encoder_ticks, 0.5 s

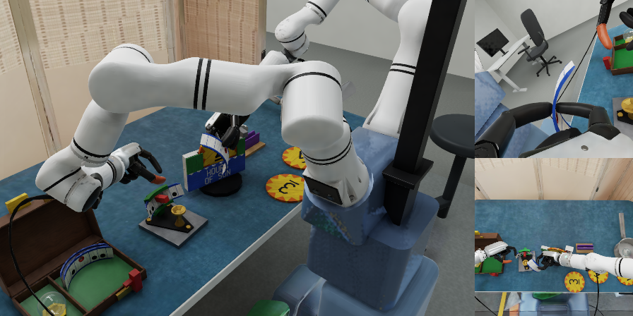R joints 83 -64 14 -100 7 1 0, 312 67 222, -55 80 -25, 76 36 -54, 2, tips 4 97 110, -10 107 149, -18 81 95, -35 85 84, -51 84 72. L joints -60 -64 31 -68 102 73 -65, 373 208 192, -41 -70 -58, 85 -53 4, 30, tips 1 90 125, 20 118 157, 26 76 99, 42 76 86, 54 81 69. Camera -267 719 762, 53 -65 -55, -77 -63 0
2987,1320,2205,907,2133,2054,2047,2,4,97,110,-10,107,149,-18,81,95,-35,85,84,-51,84,72,1361,1323,2396,1275,3212,2883,1303,30,1,90,125,20,118,157,26,76,99,42,76,86,54,81,69

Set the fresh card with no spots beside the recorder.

2987,1187,2270,968,1825,2002,1764,0,4,97,110,-10,107,149,-18,81,95,-35,85,84,-51,84,72,1413,1290,2404,1466,3275,2955,1473,37,1,91,124,20,117,157,26,76,99,42,76,86,54,81,69
